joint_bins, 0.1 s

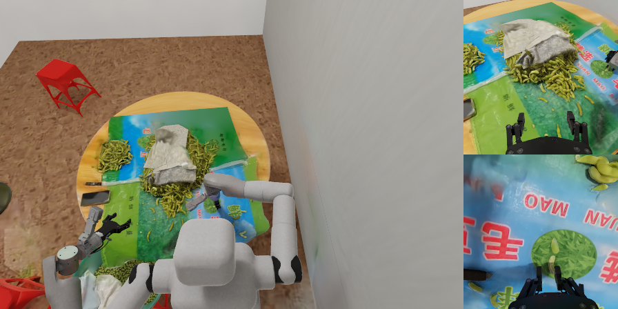R joints 78 11 -101 -83 9 50 66, 375 6 31, -1 -1 -100, 93 37 -1, 20. L joints 82 35 -84 -127 -58 30 -50, 258 418 243, 73 -35 -59, -41 -91 2, 70. Camera -83 -47 1302, 52 -3 -85, -6 -100 0

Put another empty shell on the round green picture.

133 137 122 113 122 110 129 76 128 128 128 128 128 128 128 255
